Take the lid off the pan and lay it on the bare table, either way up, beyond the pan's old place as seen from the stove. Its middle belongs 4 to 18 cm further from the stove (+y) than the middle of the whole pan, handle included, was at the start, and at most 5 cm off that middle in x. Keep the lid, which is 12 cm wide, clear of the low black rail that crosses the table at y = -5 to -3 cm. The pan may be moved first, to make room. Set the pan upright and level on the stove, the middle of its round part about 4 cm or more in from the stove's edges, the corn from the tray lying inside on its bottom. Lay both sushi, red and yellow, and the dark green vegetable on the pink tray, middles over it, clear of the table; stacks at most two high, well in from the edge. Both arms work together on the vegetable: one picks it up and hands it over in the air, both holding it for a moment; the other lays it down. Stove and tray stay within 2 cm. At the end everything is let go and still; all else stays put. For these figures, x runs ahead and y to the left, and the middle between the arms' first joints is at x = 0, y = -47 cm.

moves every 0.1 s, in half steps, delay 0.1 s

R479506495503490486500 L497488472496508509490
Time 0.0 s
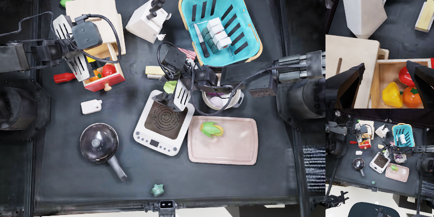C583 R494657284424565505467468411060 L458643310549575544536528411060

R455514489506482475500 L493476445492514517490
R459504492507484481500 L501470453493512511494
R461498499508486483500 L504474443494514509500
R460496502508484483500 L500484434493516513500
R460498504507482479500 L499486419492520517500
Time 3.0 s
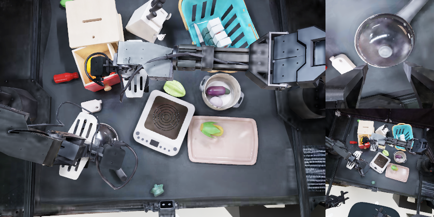C583 R483661295503599510501510401060 L449652243500600501472501404051

R493478513 L506492493
R493478513 L506492493
R495478513 L505492495
R493476511 L503492495
R493478513 L505492495
R493478513 L505492495
R495478513 L505492495
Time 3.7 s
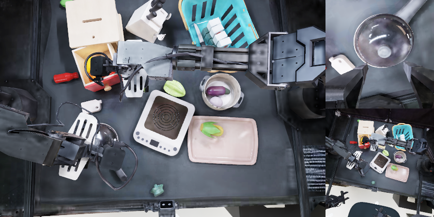C583 R483661295503599510501510401060 L450652243500600501472500404051

R493476513 L505492495
R495478513 L503492495
R495478513 L503494497
R493476513 L503494497
R493478513 L503494497
R493478511 L503494497
R493478511 L502494499
R493478513 L503494497
R493478513 L503496497
R493478513 L502494499
R495478511 L503494497
R493480511 L503494497
R496480509 L502494499
R494480509 L502494499
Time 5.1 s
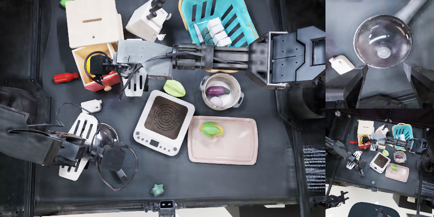C583 R483661295503599510500510401060 L450652243500600500472500404051

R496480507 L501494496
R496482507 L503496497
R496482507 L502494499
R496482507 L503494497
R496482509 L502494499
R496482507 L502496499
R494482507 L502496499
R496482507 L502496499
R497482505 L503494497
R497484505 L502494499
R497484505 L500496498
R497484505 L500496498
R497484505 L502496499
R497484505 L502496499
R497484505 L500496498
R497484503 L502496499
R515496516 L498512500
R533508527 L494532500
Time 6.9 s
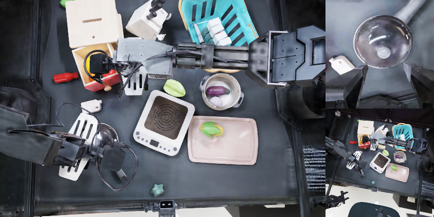C583 R483661296502599510500510401060 L450652243501600500472500404050

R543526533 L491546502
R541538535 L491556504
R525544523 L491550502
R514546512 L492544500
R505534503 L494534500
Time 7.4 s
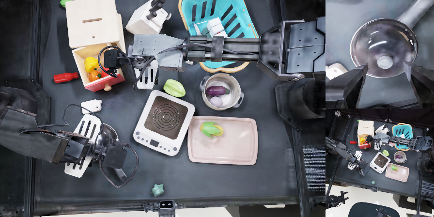C583 R490669302501599510500510401060 L450660243502600500471500404050

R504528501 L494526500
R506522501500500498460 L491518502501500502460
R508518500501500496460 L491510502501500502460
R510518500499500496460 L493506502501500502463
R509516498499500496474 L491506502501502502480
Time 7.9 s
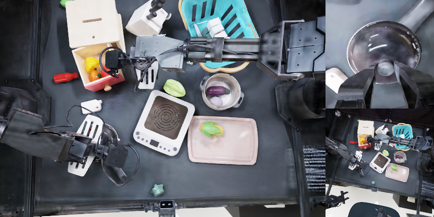C583 R489671303499599511500511401020 L450664243502600500471500404021

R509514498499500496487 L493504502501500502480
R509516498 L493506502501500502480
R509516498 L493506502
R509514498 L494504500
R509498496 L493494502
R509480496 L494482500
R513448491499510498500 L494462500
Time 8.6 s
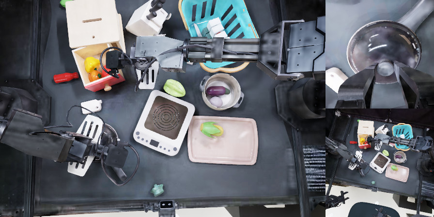C583 R490671303501599511500511401000 L449664243501600500471500404021

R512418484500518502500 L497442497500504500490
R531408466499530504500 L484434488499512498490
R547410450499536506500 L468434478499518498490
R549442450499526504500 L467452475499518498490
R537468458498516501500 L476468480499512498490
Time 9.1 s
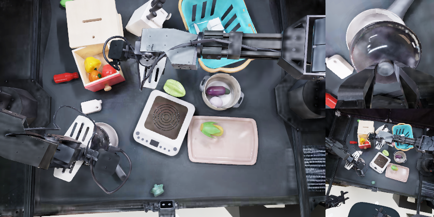C583 R496657299502599510481510402000 L445653241499600501465500406021

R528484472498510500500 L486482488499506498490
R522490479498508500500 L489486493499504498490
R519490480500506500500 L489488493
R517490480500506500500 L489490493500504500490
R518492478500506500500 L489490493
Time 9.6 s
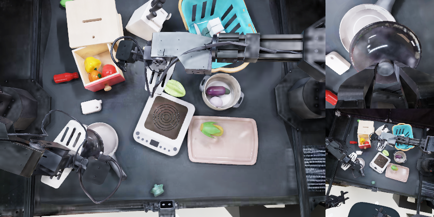C583 R501654295503600509473510404000 L443650239500600500460500408021

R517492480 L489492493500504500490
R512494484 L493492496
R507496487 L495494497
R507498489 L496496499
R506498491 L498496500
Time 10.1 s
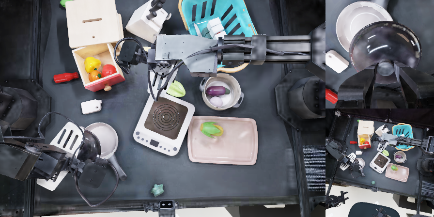C583 R503653293503600509471510405000 L441649238500600500459500409021

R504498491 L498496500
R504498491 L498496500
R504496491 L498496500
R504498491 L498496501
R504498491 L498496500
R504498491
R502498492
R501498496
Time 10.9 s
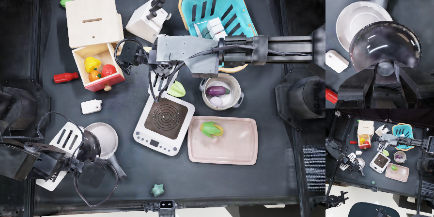C583 R503653293503600509471510405000 L441649238500600500458500409021

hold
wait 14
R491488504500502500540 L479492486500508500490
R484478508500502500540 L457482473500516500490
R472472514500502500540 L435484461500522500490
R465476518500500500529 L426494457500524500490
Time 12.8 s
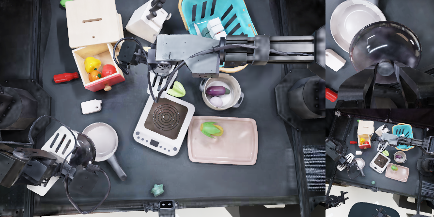C583 R502650292503600509471510405037 L437647235501600500454500411021

R468486521500500498516 L431498462500522500490
R463490526499500498506 L440526469502522500490
R459490531 L449550473501524502490
R459494531 L458562477502522500490
R457498531 L470574486501522502490
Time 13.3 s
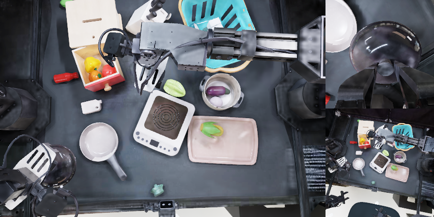C583 R495644295502600509471509405059 L424650226501600499439500421021

R458502529 L479584493501522502490
R465504526 L488572497501518502490
R469512525 L492566500501514502490
R469520525 L494568500503512503490
R479520519 L495560503503508503490
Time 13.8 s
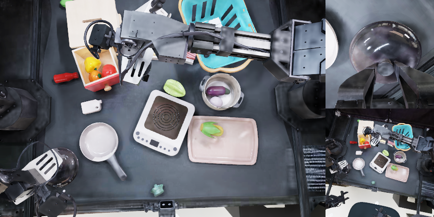C583 R487643299503600509471509405059 L421664224501600498429500429021

R488516514 L495548505
R495510513 L495528505502504500520
R495510511 L494518507502502500520
R497510512 L495512505503502503517
R498510510 L495508505
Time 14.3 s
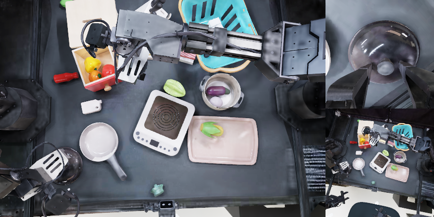C583 R486644299503600509471509405059 L421670224502600498428500431037

R498512510 L495508505
R497510512 L497506503
R497510512 L497506503
R497510512 L497504503
R497510512 L498502501
R498510510 L499482504
R498510510 L500462502
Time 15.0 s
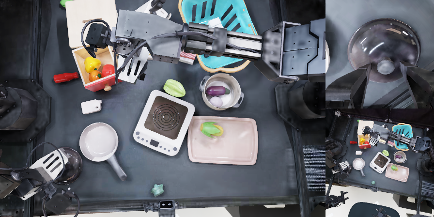C583 R486644299503600509471509405059 L420670224500600500428500431040

R497510512 L523448499500504500510
R498510510 L548446499498504500510
R497510512 L549460500498502500506
R497510512 L559472502
R497510512 L570482501500504500500
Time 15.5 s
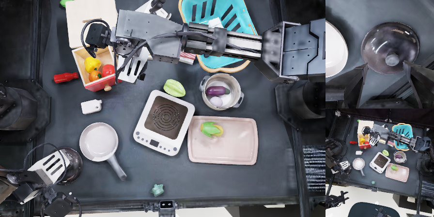C583 R486644299503600509471509405059 L426661225501600500426500433050

R498510510 L580488503
R498510510 L585492505502502500500
R498510510 L585496505502504500500
R497510512 L583498504
R498510510 L581500506500502500500
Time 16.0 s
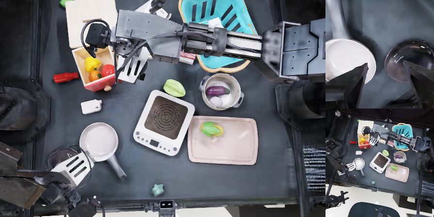C583 R486644299503600509471509405059 L442658225501600500424501436050

R497506512 L575500504
R498506508 L565500504500502500500
R498506508 L553500503
R499508506 L536500503
R498506508 L528502503500502502500
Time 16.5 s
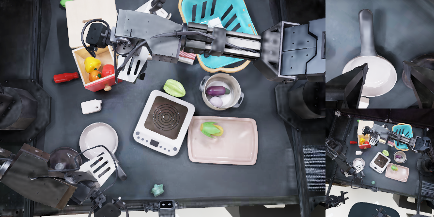C583 R486645300503600509471509405059 L455658225501600500422501437050

R498506508 L528500503
R498504510 L528502505
R498506508 L525502506
R499506506 L524500504
R499506506 L524500504
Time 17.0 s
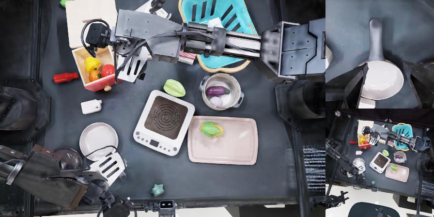C583 R486645300503600509471509405059 L460658225500600500422501438050

R498506508 L524500504
R498506508 L520500503
R498506508 L514498503
R498506508 L509500504
R499506506 L507500504
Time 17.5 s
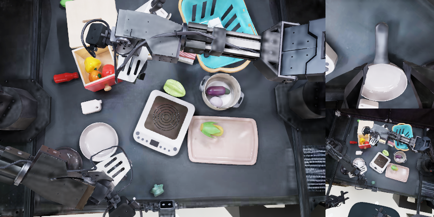C583 R486645300503600509471509405059 L463658225500600500422501438050

R499504506 L507500504
R499502504 L507500504
L507500504
L505500503
L507500504
L507500504
L507500504
L507500504
L507500504
L505500503
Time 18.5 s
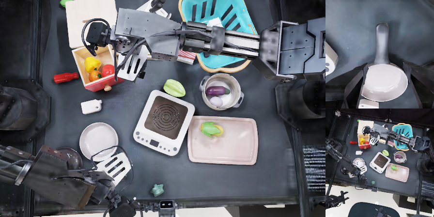C583 R486646301503600509471509405059 L463658225500600500422500438050

hold
hold
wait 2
R501514511513494497500 L500508500
R504524524526486496500 L500518500
R506540524533480492500 L496532501
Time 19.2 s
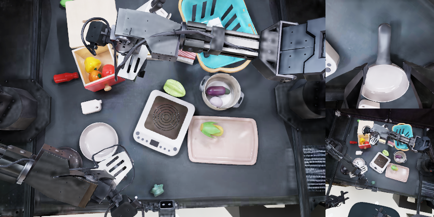C583 R485646303503599513472513405059 L464659225501600500422501438050

R508542518535478492500 L491544504
R508540518537476493500 L490546506
R509540521537476493500 L490546506
R509536523534478494500 L491542504
R508538525532482496500 L490538506
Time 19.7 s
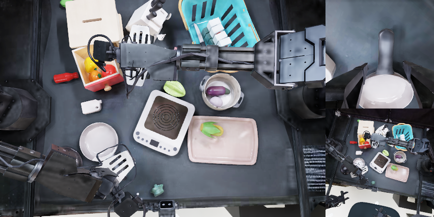C583 R486658309505592538489539408059 L464666225501600500422501438050

R508536525519488497500 L490532506
R507534520510494500500 L493526504
R508534516 L492522506
R509528515 L491516504
R509524515 L490514506
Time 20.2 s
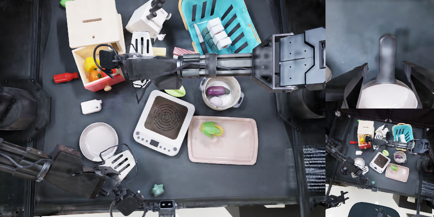C583 R487665313502588548496548412059 L464671225501600499422501438050

R511524515 L491512504
R509526513 L491512504
R511524513 L491512504
R510520511 L490510506
R509520513 L491512504
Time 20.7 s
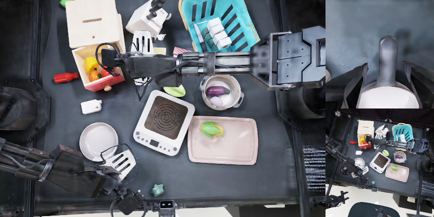C583 R487668316501588548496548412059 L464672225501600499422501438050

R509520513 L490512506
R510518511 L490512506
R509514506 L490510506
R509510504 L490506506
R510508502 L491504504
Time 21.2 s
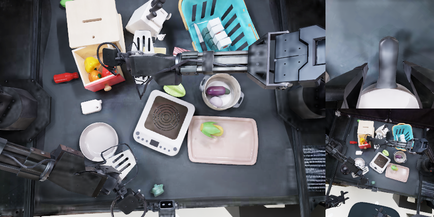C583 R487671317501588548496548412059 L464673225501600499422501438050

R508506502 L490506506
R510506502 L493506504
R508506502 L491506504
R508506502 L493504504
R508506502 L491504504
R508506502 L493504504
R508506502 L491504504
R508504502 L491504504
R508506502 L493504504
R509506504 L491504504
R508504502 L491504504
R506504501 L489506503
R504502501 L491504504
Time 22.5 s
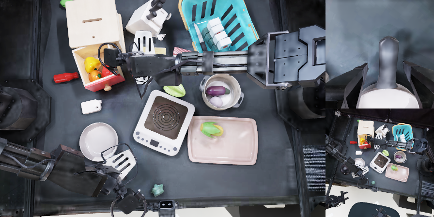C583 R487671317502587548496548413059 L464673225501600500422501438050

R504502501 L490504506
R504502501 L491506504
R504502501 L493504504
L491504504
L491504504
R502500500500500498460 L491504504501502502460
R502500500500500498460 L491506504501502502460
R502500500500500500460 L493504504501500502463
R500500500500500500464 L493504504501500502481
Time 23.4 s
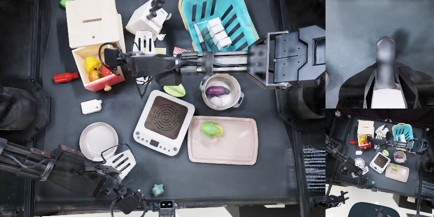C583 R488672317503587549496549413038 L464673225501600499421501438020

R500500500500500500464 L491504504501500502482
R500500500500500500464 L493504504501500502482
R500484492 L490496506
R499468481 L493488504
R495448462498500501490 L493472502
R487428443 L498460500
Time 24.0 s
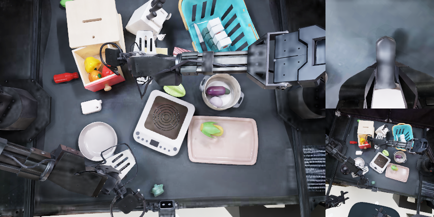C583 R490671317506587549496549413038 L463673226499600500421500438019

R481428442497496505490 L502458500
R489424436496496507490 L502456499499506496490
R499430438494496509490 L504456501499510496490
R505434439496496509490 L506458501499512496490
R507444448496498507490 L504464499499510498490
